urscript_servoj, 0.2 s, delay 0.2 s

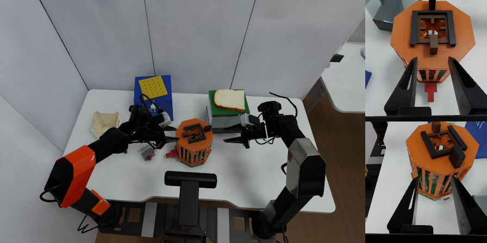R joints 7 100 -82 51 67 -71, 271 -137 211, 0 93 -38, 100 1 3, 41. L joints -34 89 -65 10 -30 21, 267 55 204, 30 -81 -51, -94 -35 0, 40. Camera -150 5 933, 55 3 -84, 6 -100 0
servoj([0.1293, 1.7494, -1.4230, 0.8897, 1.1656, -1.2333]) # right
rq_move(143) # right
servoj([-0.5951, 1.5446, -1.1314, 0.1787, -0.5212, 0.3582]) # left
rq_move(146) # left

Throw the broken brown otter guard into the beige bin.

servoj([0.1496, 1.8867, -1.5157, 0.9230, 1.2546, -1.3025]) # right
rq_move(148) # right
servoj([-0.5979, 1.5419, -1.1211, 0.1578, -0.5244, 0.3536]) # left
rq_move(147) # left
